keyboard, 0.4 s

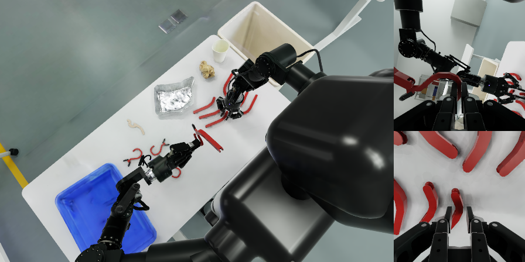R 132 1096 372, -16 96 -21, 79 1 -61, 25. L -2 782 170, 81 8 59, 11 95 -28, 8. Camera 1121, 0 96 26, 100 0 0

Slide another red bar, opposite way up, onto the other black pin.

R> f8 w1 x3 L> x8
